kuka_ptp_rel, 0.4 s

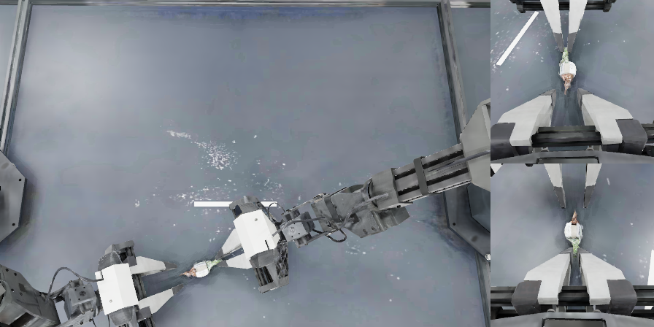R joints 5 26 34 -23 -31 12, -94 18 23, -29 79 -54, 94 34 -1, 5. L joints -42 21 46 -75 -50 24, -127 105 25, 28 -80 -53, -94 -33 0, 28. Camera -161 -6 795, 29 -1 -96, 0 -100 1

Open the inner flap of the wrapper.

R: PTP_REL {A1 -0.61, A2 1.36, A3 -0.23, A4 -1.82, A5 -1.43, A6 2.85}
R: GRIP(0.0)
L: PTP_REL {A1 6.10, A2 -3.68, A3 -3.12, A4 -5.20, A5 9.89, A6 12.79}
L: GRIP(28.3)
